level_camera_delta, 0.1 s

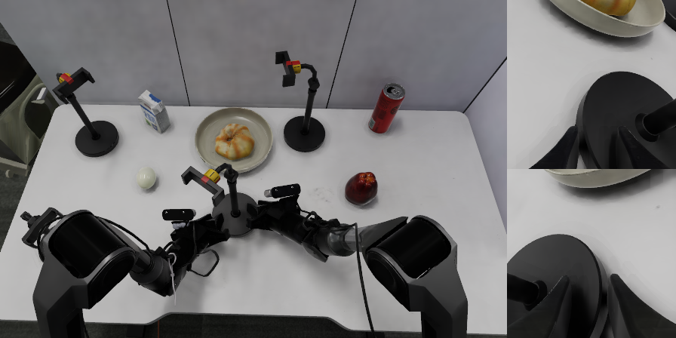R 2 822 377, -59 55 59, 81 43 41, 22. L -99 823 346, 37 53 76, 90 -42 -14, 24. Camera 846, -1 86 51, 100 1 0

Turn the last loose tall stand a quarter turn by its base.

R482504463500513499499 L507505504498525502498
